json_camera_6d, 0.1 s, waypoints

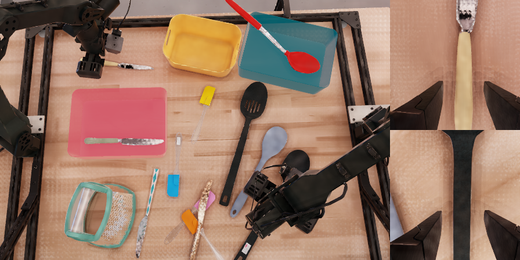R 201 188 891, 0 27 96, 83 54 -15, 36. L -272 -204 1009, -1 29 96, -11 95 -29, 35. Camera 936, 0 -28 -96
{"right": {"position": [0.201, 0.188, 0.891], "rotation": [0.558, -0.800, 0.220, 0.830, 0.537, -0.151], "gripper": 0.036}, "left": {"position": [-0.272, -0.204, 1.009], "rotation": [0.994, 0.112, -0.019, -0.112, 0.951, -0.288], "gripper": 0.035}}

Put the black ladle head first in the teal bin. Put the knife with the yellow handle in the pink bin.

{"right": {"position": [0.202, 0.194, 0.907], "rotation": [0.564, -0.795, 0.223, 0.826, 0.541, -0.160], "gripper": 0.037}, "left": {"position": [-0.272, -0.202, 1.017], "rotation": [0.994, 0.110, -0.017, -0.110, 0.952, -0.286], "gripper": 0.035}}
